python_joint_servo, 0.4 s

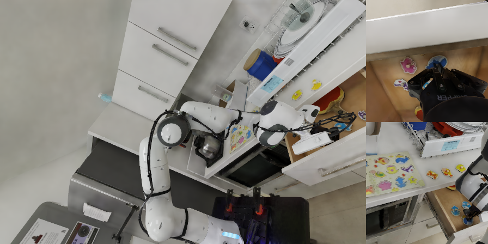R joints -27 57 -7 -110 26 167 -64, 446 -330 -147, 0 0 -100, -13 99 0, 12. Camera -26 -774 567, 49 86 -16, 31 -34 -89
arm.servo_j([-0.467, 0.992, -0.121, -1.927, 0.449, 2.918, -1.122])
arm.gripper.move(0.012)

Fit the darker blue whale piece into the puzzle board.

arm.servo_j([-0.428, 0.861, -0.161, -2.021, 0.446, 2.871, -1.103])
arm.gripper.move(0.000)
